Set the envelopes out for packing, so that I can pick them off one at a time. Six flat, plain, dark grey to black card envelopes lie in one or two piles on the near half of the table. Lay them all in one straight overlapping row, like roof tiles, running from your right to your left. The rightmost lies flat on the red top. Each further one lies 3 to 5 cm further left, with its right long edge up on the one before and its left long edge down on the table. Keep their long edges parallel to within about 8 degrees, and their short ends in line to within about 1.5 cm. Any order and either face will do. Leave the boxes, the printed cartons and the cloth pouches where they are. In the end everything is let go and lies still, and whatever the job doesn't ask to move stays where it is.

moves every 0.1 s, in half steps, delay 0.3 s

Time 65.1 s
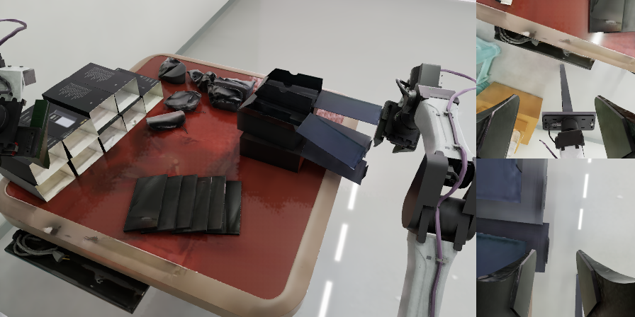C545 R593666427505582558593518467046 L400621369504588548600500491086

R500506498
R500504498
hold
hold
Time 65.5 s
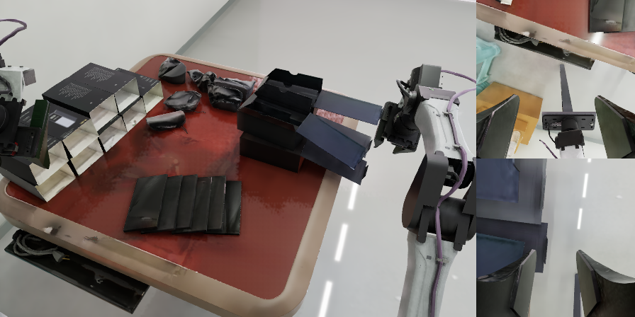C545 R594667427505582557593517468046 L400621369504588548600500491086

hold
hold
hold
hold
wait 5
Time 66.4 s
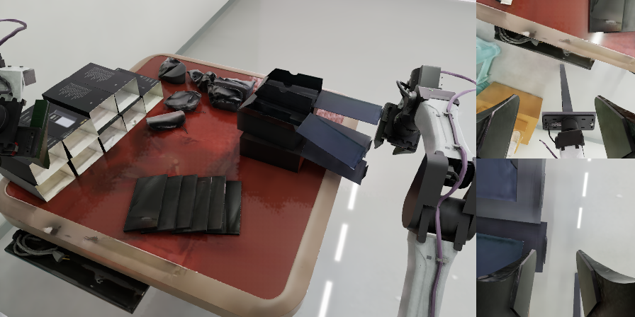C545 R593668427505582557593517468046 L400621369504588548600500491086

R500496496500498496500
R499494490502498494500
R497486476505496484500
R496462470511494477500
R494420466522490463500
R498392474535490452500
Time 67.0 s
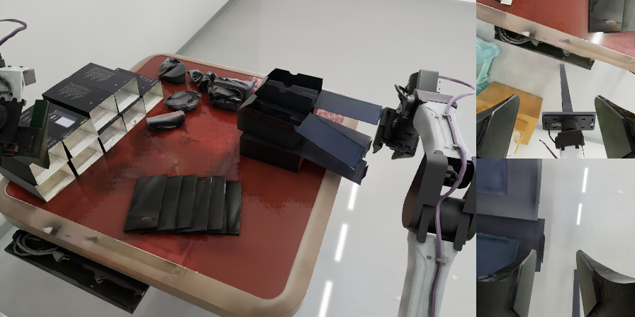C545 R593673424503585553593516468046 L400621369504588548600500491086

R486390473538486442500
R478404475536484436500
R471418476536484430500
R471424476536484428500
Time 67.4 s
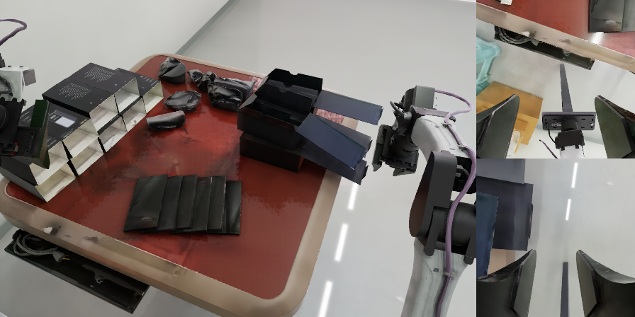C545 R591674413509585552596506472046 L400621369504588548600500491086

R467424482539484424500
R465420490541486422500
R460422502545486421500
R455424507545488421500
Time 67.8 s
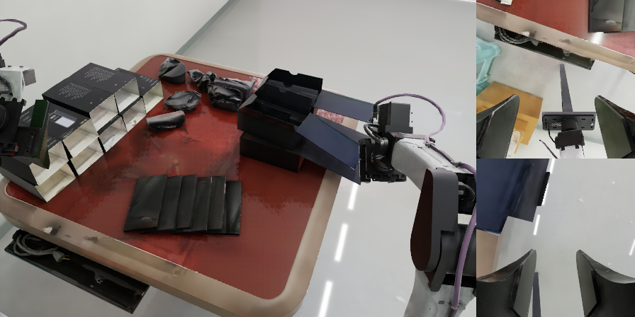C545 R582672403523576560597481486046 L400621369504588548600500491086

R457426517547490421500
R458422523547490423500
R464422532549492427500
R466436534544494431500
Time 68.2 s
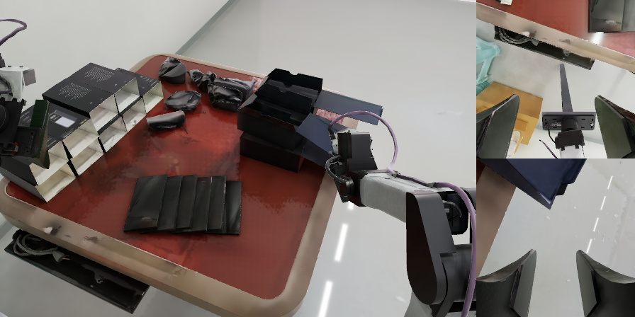C545 R572674398536560572586449499046 L400621369504588548600500491086

R470452534540496434500
R472452532538496438500
R478444535539496446500
R482440533537496452500
